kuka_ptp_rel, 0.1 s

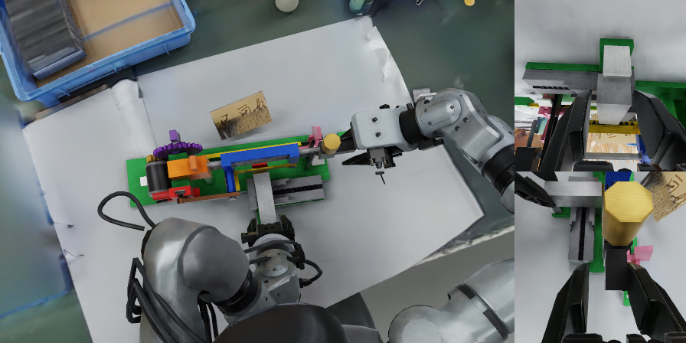R joints -82 -88 90 7 59 -11 63, 266 -174 114, 7 69 -72, 99 -13 -3, 28. L joints -127 4 -125 -43 0 63 -42, 204 -29 54, 52 -10 -85, 16 99 -2, 36. Camera 155 4 824, 17 -5 -98, -30 -95 0

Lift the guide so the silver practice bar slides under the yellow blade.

R: PTP_REL {A1 -0.17, A2 -0.23, A3 -0.07, A4 0.10, A5 -0.01, A6 -0.02, A7 0.35}
R: GRIP(28.9)
L: PTP_REL {A1 0.00, A2 0.01, A3 0.00, A4 0.00, A5 0.00, A6 0.07, A7 0.00}
L: GRIP(36.0)
